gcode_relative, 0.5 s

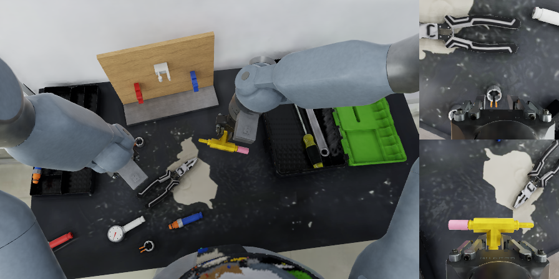R 414 -63 93, 2 20 -98, 28 94 20, 24. L 377 226 35, 14 11 -98, -60 80 1, 39. Camera 111 15 940, 34 -4 -94, -12 -99 0

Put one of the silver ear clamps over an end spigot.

T1 G91 G1 X0.0 Y0.0 Z0.0 A0.0 B0.0 C0.0 S0.0
T2 G91 G1 X1.7 Y0.6 Z-13.2 A0.0 B0.1 C0.0 S40.2
